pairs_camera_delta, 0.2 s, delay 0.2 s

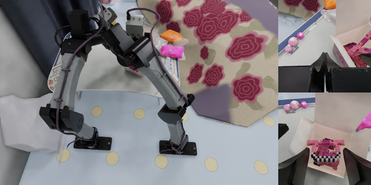R -8 -188 681, 19 -57 80, 98 14 -13, 67. L -86 -242 718, 76 -38 53, 61 70 -37, 0. Camera 638, 2 -49 -87

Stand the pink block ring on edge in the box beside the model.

R: position x=+5 y=-2 z=+22 rotation rx=-2.2 ry=+3.7 rz=+0.0 grip=-21 | L: position x=+0 y=+0 z=+0 rotation rx=+0.0 ry=+0.1 rz=+0.1
